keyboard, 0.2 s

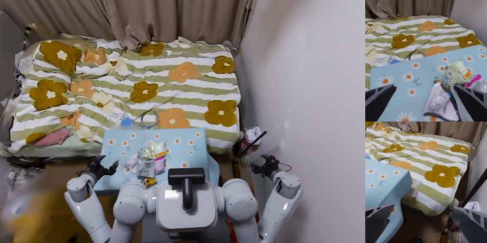R 432 1142 375, -33 58 74, 92 2 39, 79. L -382 1151 371, 32 55 77, 93 -6 -35, 79. Camera 1383, 2 88 47, 100 -2 0

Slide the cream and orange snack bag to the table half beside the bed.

L> d23 f8 w29 i1 e1 l6
